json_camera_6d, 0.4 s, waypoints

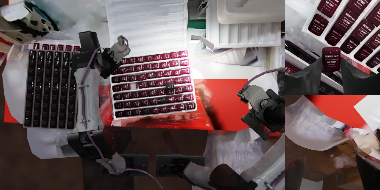R 432 91 630, 5 5 100, 69 -73 0, 87. L -149 -113 779, 25 -15 96, 64 76 -5, 30. Camera 939, -6 -4 -100
{"right": {"position": [0.432, 0.091, 0.630], "rotation": [-0.726, -0.684, 0.073, 0.686, -0.728, 0.004], "gripper": 0.087}, "left": {"position": [-0.149, -0.113, 0.779], "rotation": [0.721, -0.629, -0.291, 0.644, 0.763, -0.052], "gripper": 0.030}}

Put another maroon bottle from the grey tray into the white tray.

{"right": {"position": [0.432, 0.091, 0.630], "rotation": [-0.727, -0.683, 0.073, 0.685, -0.729, 0.003], "gripper": 0.087}, "left": {"position": [-0.063, -0.054, 0.775], "rotation": [0.943, -0.190, -0.275, 0.177, 0.982, -0.071], "gripper": 0.025}}
